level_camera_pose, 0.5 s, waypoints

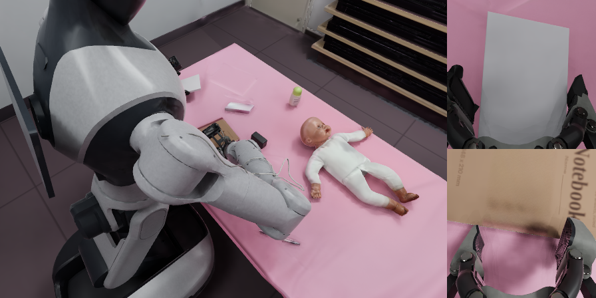R -26 885 649, -41 67 62, 77 -10 63, 90. L -196 830 996, 71 53 46, 48 11 -87, 110. Camera 900, 0 81 59, 100 0 0
R494721412459567562577490563090 L451707499571553546548511413110

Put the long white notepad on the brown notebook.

R488721420458567562578491562090 L451707499572552546548511413089
